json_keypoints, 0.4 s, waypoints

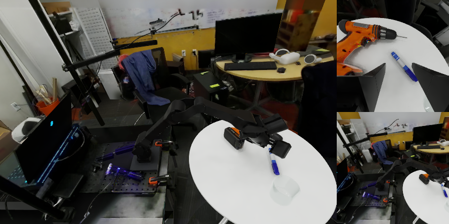R 582 0 90, 54 25 -81, 60 -78 16, 58. Camera 259 -464 706, -15 77 -62, 98 5 -16
{"arm": {"points": [517.0, -29.6, 186.7, 558.1, 30.5, 83.6, 605.1, -30.9, 96.3]}}

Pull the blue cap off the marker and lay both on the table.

{"arm": {"points": [524.2, -69.1, 158.5, 566.5, -6.1, 57.6, 617.6, -63.7, 73.7]}}
